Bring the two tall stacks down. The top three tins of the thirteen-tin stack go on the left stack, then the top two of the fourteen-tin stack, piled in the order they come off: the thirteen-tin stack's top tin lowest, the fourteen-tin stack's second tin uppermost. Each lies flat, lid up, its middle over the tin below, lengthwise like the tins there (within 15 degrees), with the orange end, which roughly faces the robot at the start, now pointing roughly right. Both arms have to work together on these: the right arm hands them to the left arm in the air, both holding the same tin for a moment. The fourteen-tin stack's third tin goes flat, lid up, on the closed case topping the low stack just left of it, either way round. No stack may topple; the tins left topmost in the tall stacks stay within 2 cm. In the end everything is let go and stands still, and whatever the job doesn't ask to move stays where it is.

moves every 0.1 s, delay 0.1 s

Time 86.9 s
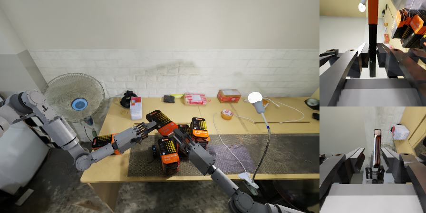C541 R520634356441499581500600502033e643640266 L492637373580502560500600497014e386575346 E500541

R511489486 L493485496
R504498496 L498495500
hold
hold
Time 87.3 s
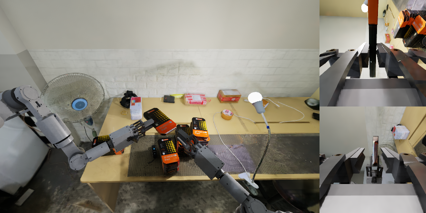C541 R523631352441499581500600501033e647639262 L490633372580502561500600497014e383574346 E500541

hold
L500501501501499499490e500505499
L498504507501496497490e500516496
L494511513500492495490e499529492
L487517519500487493490e497542486
L477524522500483492490e495552479
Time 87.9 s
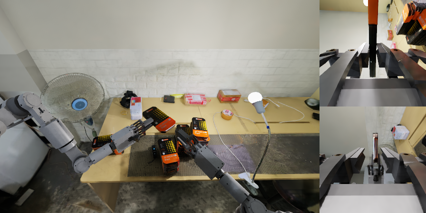C541 R523631352442499581500600501033e647639262 L488636378572495569508600499014e382584342 E500541

L464532524499479493490e493558471
L448541524498474494490e490562463
L432549520497471495490e489562456
L417556511497469498490e488559450
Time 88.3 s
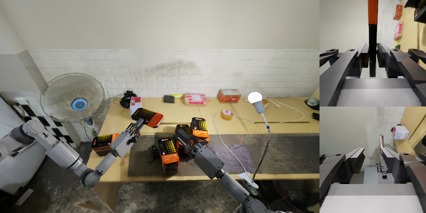C541 R523631352442499581500600501033e647639262 L467651389542491590517599502014e379607328 E500541

L406560500496468501490e487553446
L400560488495469503490e486546444
L403555478495472506490e487537447
L414546472496476507490e489528454
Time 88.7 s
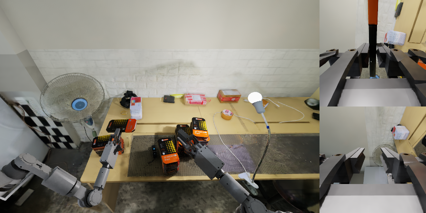C541 R523631352442499581500600501033e647639262 L426675386498497600511599503014e374626308 E500541

L433534473497482505490e493519464
L460520481497489503490e495510478
L485507492499496502490e498504491
L498501499
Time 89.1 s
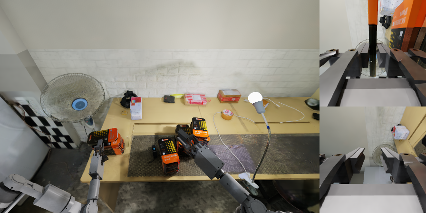C541 R523631352442499581500600501033e647639262 L408684378481500598505600501014e371633296 E500541

hold
hold
hold
R504500510500503500500e496501501
R518499537500510499500e486505506
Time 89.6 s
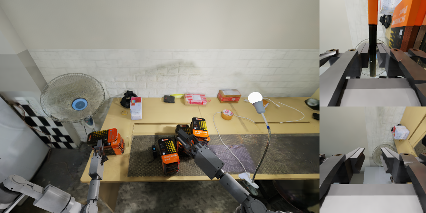C541 R524631353443500582500600501033e644640263 L408684378481499598504600502014e371633296 E500541

R536499569498519499500e472509512
R554504590495527499500e459512517
R567514595490531499500e449511521
R573528586484531499500e444509523
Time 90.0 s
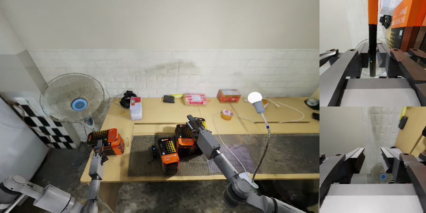C541 R546634388476508597503600493033e631643268 L408684378481499598504600502014e371633296 E500541

R568545567478529501500e441505524
R554559544473524503500e442500523
R533564521471517504500e446497520
R513561504473510505500e454494516
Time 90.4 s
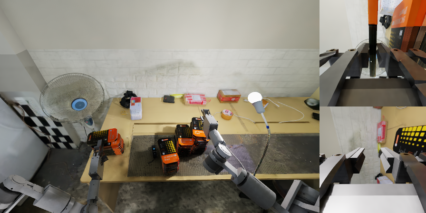C541 R570657409510543590495590457033e609644277 L408684378481499598504600502014e371633296 E500541

R499548495478505505500e465494512
R496529494487503504500e479496507
R497510497495501502500e492498502
R499502499
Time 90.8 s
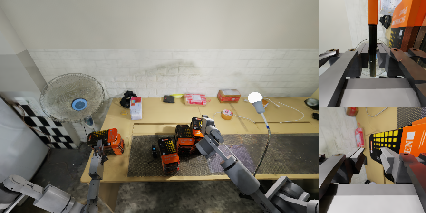C541 R570671407512562578488579439033e598643281 L408684378481499598504600502014e371633296 E500541

hold
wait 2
R500501501 L500506499
R500503501 L501511499
R500504500 L502513500
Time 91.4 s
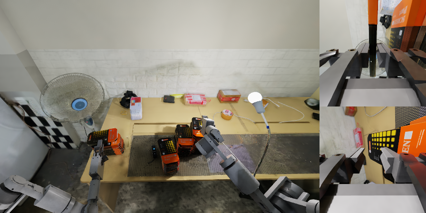C541 R570672407512562577488578439033e597643280 L408686379481499598504600502014e372633295 E500541

R500504500e490500491 L502513499499501500490
R499504501e488500490 L501513499
R499505500 L501513500
R500505500 L502513499
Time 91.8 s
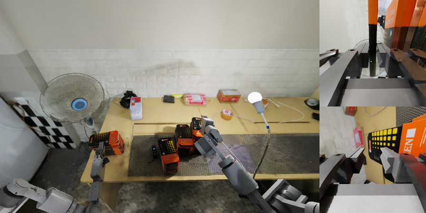C541 R569672408512562578488579440033e595642279 L408691378481500598504600501014e376635293 E500541

R500505501 L501513499500501500490
R500504501 L501513499
R500504500e494500494 L501513499
R499504500500499500500e493500494 L502511499
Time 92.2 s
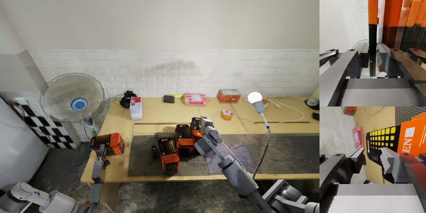C541 R569674409512561578488579440033e594643278 L409697378482499598504600501014e379637290 E500541

R499505500 L501507500
R499506496 L500503500500501500520
R499507492 L500501499500501500520
R499505491 L500500500500500500519
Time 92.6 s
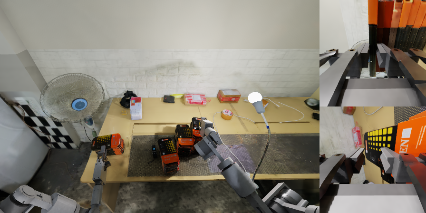C541 R569676408511561578489579440033e593643276 L409699378483500599504600501028e381638289 E500541

R499502492 L500500500500500500506
R499500493
R500501493
R500501493 L501500495
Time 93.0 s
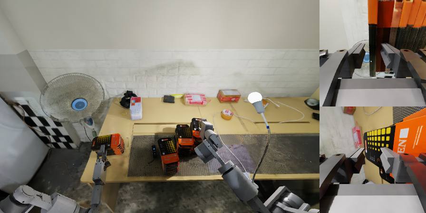C541 R568676405511561579489579440033e594644273 L409699378483499599504600501033e381638289 E500541

R499500492 L502499489
R499500492 L502499487
R499501493 L502499486
R499501493 L502498487
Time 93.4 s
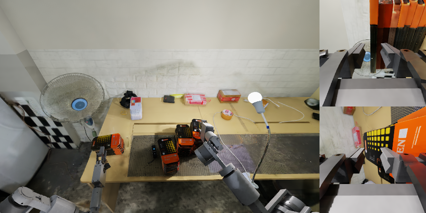C541 R568676402511561579489579440033e594644271 L410698373483499599505600502033e381638287 E500541

R499500493 L502497487
R500501493 L502492493
R500501494 L501487498
R500500495 L500485501
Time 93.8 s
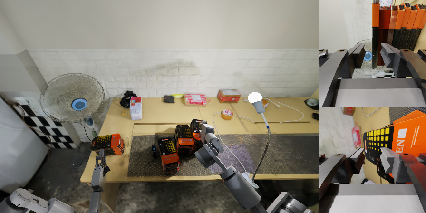C541 R568675400511561579489579440033e594644269 L411696369483500599504600501033e379638287 E500541

R499501497 L499491501
R499501496 L499497506
R499500493 L498500511
R500500492e507501498 L498500512
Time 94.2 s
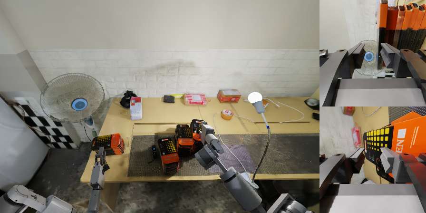C541 R567675398511561579489579440033e594644268 L411693372484499599504600501033e377637290 E500541

R500500493e507501499 L498500512
R500501493 L498499513
R499501493 L498499513
R499500493 L498500512
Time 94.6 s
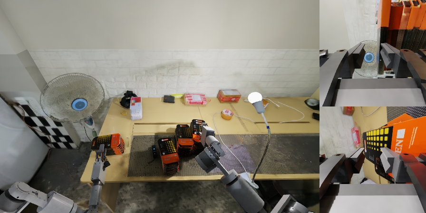C541 R567675395511561579489579440033e595645266 L410693377484499599504600501033e377636292 E500541

R499500493 L498500512
R499501492 L498499509
R500500492 L499499506
R497489477e505501489 L502488490
